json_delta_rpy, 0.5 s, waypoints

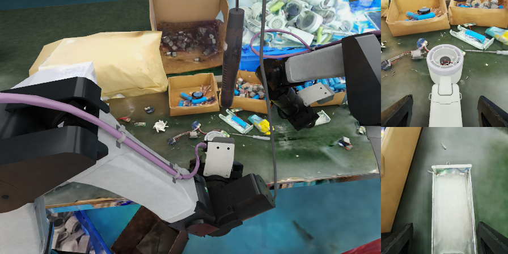R 461 -265 20, 27 -61 -75, -93 -35 -4, 59. L 247 -2 79, 92 1 -40, -1 -100 -4, 59. Camera -81 4 569, 66 10 -75, 9 -99 -4

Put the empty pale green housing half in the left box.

{"right": {"position": {"x": -6.5, "y": -2.6, "z": -9.8}, "rotation": {"roll": -1.0, "pitch": 1.0, "yaw": 0.0}, "grip": 0.47}, "left": {"position": {"x": 26.8, "y": 39.9, "z": 7.6}, "rotation": {"roll": 3.2, "pitch": 23.7, "yaw": -3.0}, "grip": 0.67}}
